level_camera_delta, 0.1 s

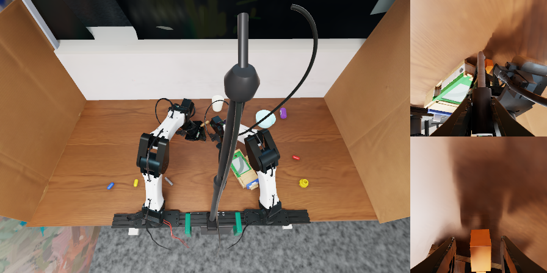R 134 962 537, 19 98 6, 70 -17 70, 33. L -2 858 549, 58 82 -2, 33 -21 92, 13. Camera 995, 1 84 55, 100 -1 0

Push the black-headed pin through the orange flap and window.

R504504497498499499501 L500500500500500500487
